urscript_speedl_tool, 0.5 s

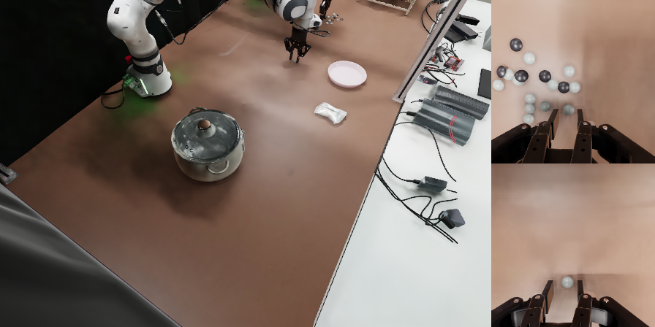R 253 835 1179, -2 100 -1, 83 1 -55, 35. L 457 827 1570, 0 100 -1, -50 -1 -87, 29. Camera 855, 0 84 54, 100 0 0

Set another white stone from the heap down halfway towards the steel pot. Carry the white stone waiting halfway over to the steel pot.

speedl(in_tool([0.000, 0.001, 0.007, 0.00, 0.00, 0.00]), a=5) # right
rq_move(155) # right
speedl(in_tool([0.001, 0.000, 0.009, 0.00, 0.00, 0.00]), a=5) # left
rq_move(175) # left
